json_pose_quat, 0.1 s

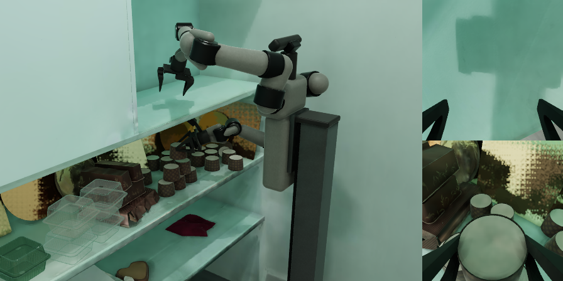R 418 92 179, 77 54 -35, 58 -82 0, 60. L 395 151 430, 29 2 -96, -66 -72 -22, 89. Camera -742 1469 858, 55 -76 -34, -81 -59 0
{"right": {"position": [0.418, 0.092, 0.179], "rotation": [0.171, -0.783, -0.250, -0.543], "gripper": 0.060}, "left": {"position": [0.395, 0.151, 0.430], "rotation": [0.066, -0.917, 0.370, -0.134], "gripper": 0.089}}

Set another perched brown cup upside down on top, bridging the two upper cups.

{"right": {"position": [0.415, 0.107, 0.168], "rotation": [0.172, -0.783, -0.250, -0.543], "gripper": 0.059}}
